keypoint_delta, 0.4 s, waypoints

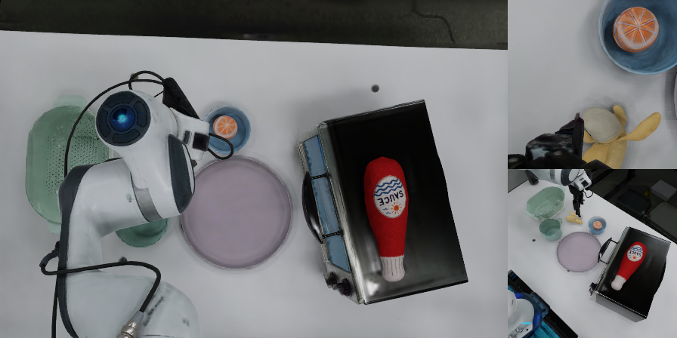R -127 915 107, 6 100 5, 53 0 -85, 84. Camera 1044, 4 100 5, 100 -4 0

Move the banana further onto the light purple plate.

R444530491499502490469501484
